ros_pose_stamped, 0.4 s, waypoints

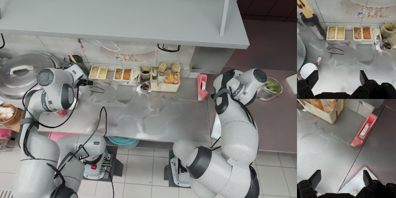R 384 -469 341, 27 10 -96, 48 -87 4, 88. L 353 366 416, 51 0 -86, 0 -100 -1, 88. Camera -151 -48 1221, 47 2 -88, 7 -100 2
right_pose: {position: {x: 0.3839, y: -0.4691, z: 0.3413}, orientation: {x: -0.957, y: -0.250, z: -0.147, w: 0.015}}
right_gripper: {position: 0.0884}
left_pose: {position: {x: 0.3531, y: 0.3659, z: 0.4162}, orientation: {x: -0.965, y: 0.001, z: -0.262, w: 0.003}}
left_gripper: {position: 0.0884}

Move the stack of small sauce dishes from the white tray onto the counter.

right_pose: {position: {x: 0.3829, y: -0.6056, z: 0.2313}, orientation: {x: -0.872, y: -0.462, z: -0.129, w: 0.097}}
